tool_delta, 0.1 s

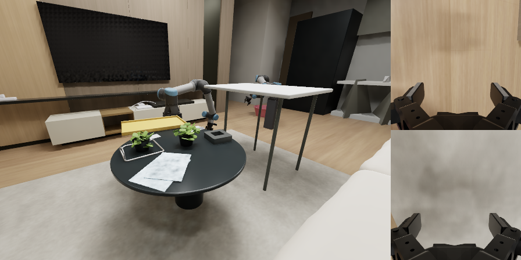R 165 765 1946, -21 95 -22, 49 -9 -86, 85. L 1033 609 3240, -34 88 33, -48 -47 74, 85. Camera 838, 0 34 94, 100 0 0

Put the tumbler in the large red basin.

R500500500500500500501 L635531549505507503501
